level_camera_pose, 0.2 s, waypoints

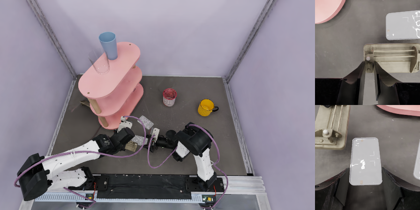R -57 955 337, -95 18 24, 24 1 97, 54. L -181 892 308, 5 81 58, 95 15 -28, 13. Camera 973, 2 85 53, 100 -2 0
R486739334405518524524501597054 L455723327505581558595515472013

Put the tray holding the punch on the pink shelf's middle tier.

R486739334405518524524501597040 L456723330506579561595515472000
